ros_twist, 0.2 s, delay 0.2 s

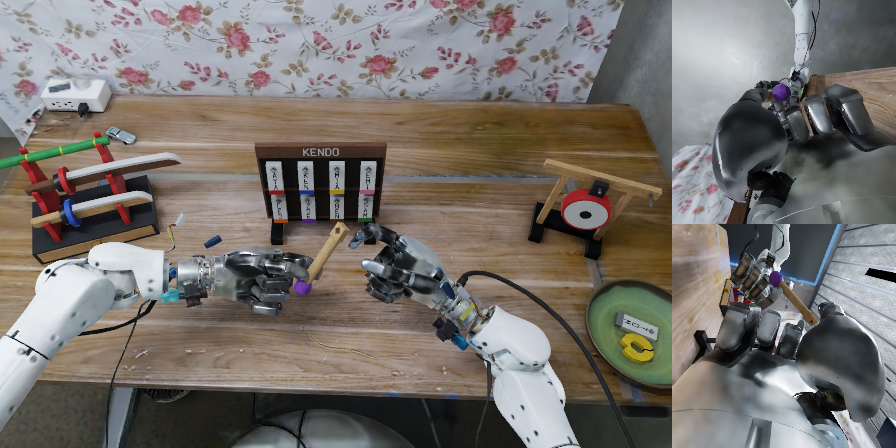R 415 -67 252, -13 73 68, -87 -41 27, 32, tips 29 -137 246, 30 -179 245, 29 -143 144, 51 -138 138, 63 -148 117. L 401 7 224, -49 -79 38, 32 -56 -76, 10, tips -39 159 225, -39 181 226, -14 157 133, 6 160 130, 24 168 117. Camera 32 -28 877, 57 0 -82, -1 -100 0

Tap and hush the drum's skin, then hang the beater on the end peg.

right_twist: {linear: {x: 0.000, y: 0.000, z: 0.000}, angular: {x: 0.00, y: 0.00, z: 0.00}}
right_gripper: {position: 0.034}
right_thumb: {thumb_x: 0.000, thumb_y: 0.000, thumb_z: 0.000}
right_index: {index_x: 0.000, index_y: 0.000, index_z: 0.000}
right_middle: {middle_x: 0.000, middle_y: 0.000, middle_z: 0.000}
right_ring: {ring_x: 0.000, ring_y: 0.000, ring_z: 0.000}
right_little: {little_x: 0.000, little_y: 0.000, little_z: 0.000}
left_twist: {linear: {x: -0.029, y: 0.000, z: 0.007}, angular: {x: -0.01, y: 0.14, z: -0.06}}
left_gripper: {position: 0.000}
left_thumb: {thumb_x: 0.000, thumb_y: 0.000, thumb_z: 0.000}
left_index: {index_x: 0.000, index_y: 0.000, index_z: 0.000}
left_middle: {middle_x: 0.000, middle_y: 0.000, middle_z: 0.000}
left_ring: {ring_x: 0.000, ring_y: 0.000, ring_z: 0.000}
left_little: {little_x: 0.000, little_y: 0.000, little_z: 0.000}
